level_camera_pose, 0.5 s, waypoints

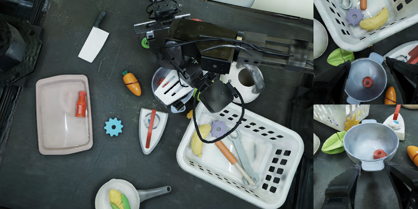R 39 700 242, 20 37 -91, -98 0 -21, 39. L 90 621 117, 25 91 -34, -75 -4 -66, 59. Camera 753, 1 99 16, 100 -1 0
R510675310520537409402500479039 L523655279525591466425496434059

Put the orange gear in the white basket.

R510675310520537409402500479033 L523668279541580457438490422060
